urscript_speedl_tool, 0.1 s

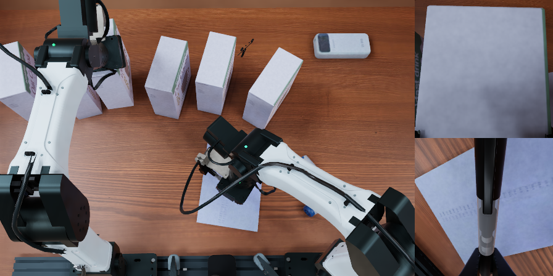R 59 821 147, -11 99 -11, 54 15 83, 10. L -237 697 429, -7 84 54, 99 -1 14, 61. Camera 911, -1 95 31, 100 1 0

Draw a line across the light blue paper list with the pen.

speedl(in_tool([0.046, -0.018, 0.007, 0.31, 0.63, -0.81]), a=5) # right
rq_move(255) # right
speedl(in_tool([0.000, 0.000, 0.000, 0.00, 0.00, 0.00]), a=5) # left
rq_move(202) # left
